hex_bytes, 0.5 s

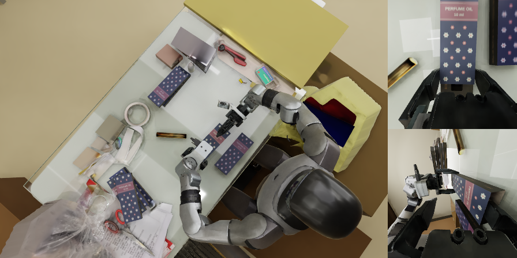R 89 1081 134, -68 27 -69, 19 96 18, 79. L 11 1116 55, 29 91 30, 72 0 -70, 61. Camera 1131, -1 99 14, 100 1 0

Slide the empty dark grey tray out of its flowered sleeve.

8017FF7F88008008000618008008008008008004B1
